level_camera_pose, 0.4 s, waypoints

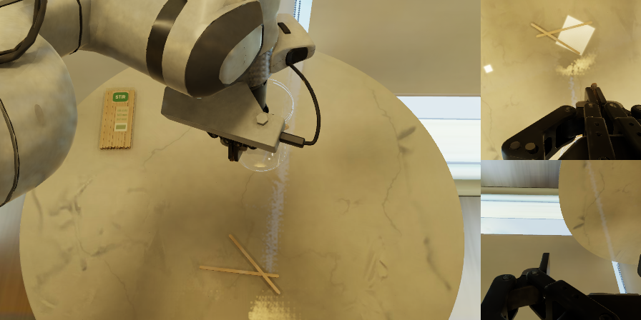R 361 582 343, -1 89 45, -100 -1 -1, 88. L -7 701 428, -2 99 -11, -93 2 36, 4. Camera 958, 0 86 51, 100 0 0
R590645336499589545400499499088 L498675357498599489407502536004

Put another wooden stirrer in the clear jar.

L502666367499595470400500501000
